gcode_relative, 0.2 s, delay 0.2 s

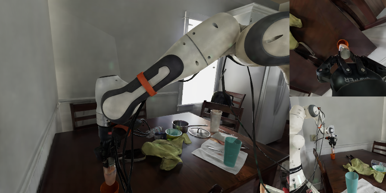R 611 233 200, -1 0 -100, -20 98 0, 42. Camera 200 552 586, 59 -78 -21, -79 -61 3

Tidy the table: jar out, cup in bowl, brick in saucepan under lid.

G91 G1 X-6.5 Y-7.6 Z0.3 A0.0 B0.0 C0.0 S2.1
